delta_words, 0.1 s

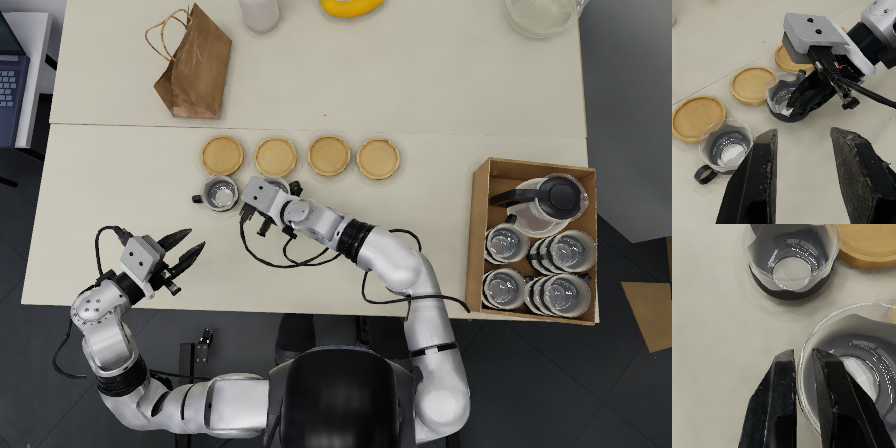R -160 820 184, -65 71 28, 43 3 90, 6. L -243 684 97, 61 43 66, 74 -1 -67, 26. Camera 896, -1 98 18, 100 1 0

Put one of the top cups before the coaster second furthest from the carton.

R left 2 down 5 away 4 tipaway 2 ccw 1 close 6 L left 3 up 1 ccw 1 open 1
